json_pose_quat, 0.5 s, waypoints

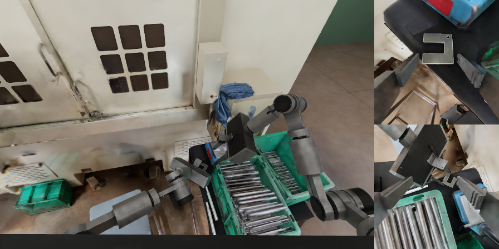R 528 -119 201, 5 48 -88, 100 -9 0, 65. L 571 -75 15, 51 -34 -79, -55 -84 0, 57. Base. Camera 145 -1 773, 69 -1 -72, 0 -100 2
{"right": {"position": [0.528, -0.119, 0.201], "rotation": [0.167, -0.714, -0.654, -0.185], "gripper": 0.065}, "left": {"position": [0.571, -0.075, 0.015], "rotation": [0.095, 0.906, -0.271, 0.311], "gripper": 0.057}, "base": [0.000, 0.000, 0.000]}

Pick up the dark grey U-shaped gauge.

{"right": {"position": [0.528, -0.120, 0.201], "rotation": [0.167, -0.714, -0.654, -0.186]}, "left": {"position": [0.573, -0.076, 0.015], "rotation": [0.096, 0.905, -0.275, 0.310], "gripper": 0.035}}
